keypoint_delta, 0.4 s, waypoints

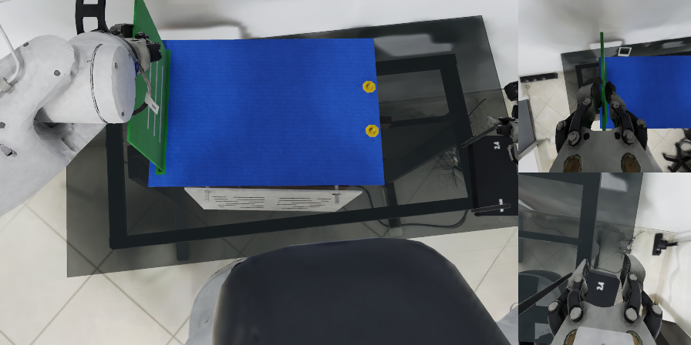R 624 985 352, -10 80 59, 97 -6 24, 59. L -184 563 320, -1 78 63, 100 1 2, 4. Camera 1056, 0 98 20, 100 0 0

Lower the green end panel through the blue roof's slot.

R500500500496500499504500501 L500579499497501498506501498
